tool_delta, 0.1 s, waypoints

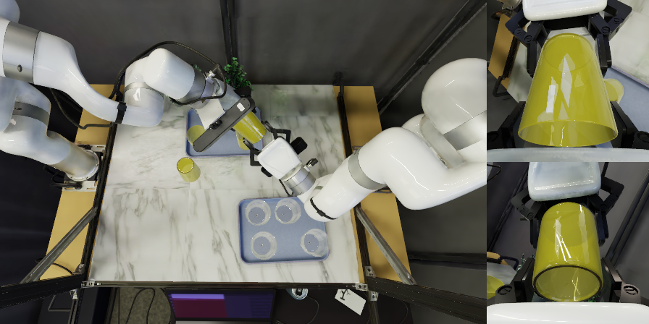R 33 645 324, -68 -33 65, 72 -46 52, 65. L -1 619 352, 56 82 9, -73 54 -42, 74. Camera 872, 0 94 33, 100 0 0

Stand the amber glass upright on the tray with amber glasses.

R500500500500500500485 L500500500501499499472
